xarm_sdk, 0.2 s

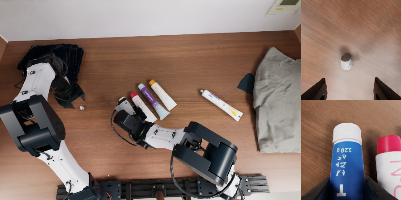R 329 117 23, 71 26 -65, 51 -84 22, 35. L 362 341 56, -16 -13 -98, 61 -79 1, 51. Camera 72 27 796, 36 -1 -93, -4 -100 -1
right.set_servo_cartesian([329.2, 116.6, 23.1, 161.7, -46.7, 44.7])
right.set_gripper_position(330)
left.set_servo_cartesian([362.1, 340.9, 56.2, 179.5, 11.8, 37.4])
left.set_gripper_position(478)

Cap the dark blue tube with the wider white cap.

right.set_servo_cartesian([328.3, 117.6, 23.1, 161.7, -46.6, 45.2])
right.set_gripper_position(456)
left.set_servo_cartesian([356.3, 339.8, 47.1, 179.8, 12.3, 38.4])
left.set_gripper_position(475)
